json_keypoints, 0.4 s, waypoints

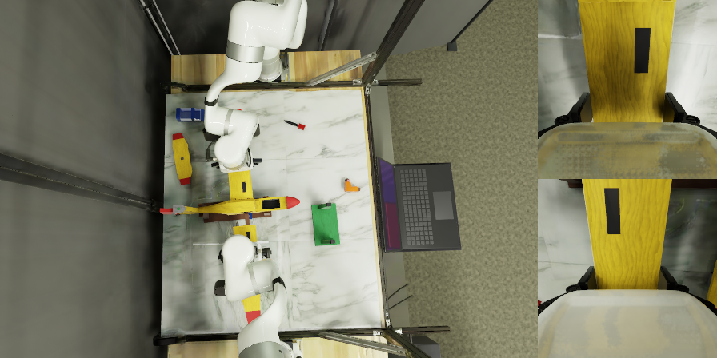R 108 -118 118, -1 -6 -100, 100 7 -1, 76. L 87 184 130, -1 9 -100, -100 -6 1, 76. Camera 16 134 1284, -1 -17 -98, -100 3 0
{"right": {"points": [108.8, -111.4, 237.9, 59.7, -121.2, 118.8, 155.4, -115.0, 117.4]}, "left": {"points": [88.6, 172.8, 249.8, 39.4, 181.0, 130.6, 135.0, 186.5, 130.0]}}

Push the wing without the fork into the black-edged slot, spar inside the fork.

{"right": {"points": [108.9, -111.2, 237.9, 80.0, -120.0, 118.5, 135.1, -116.4, 117.7]}, "left": {"points": [89.9, 162.4, 250.3, 61.2, 171.6, 131.0, 115.9, 174.8, 130.7]}}
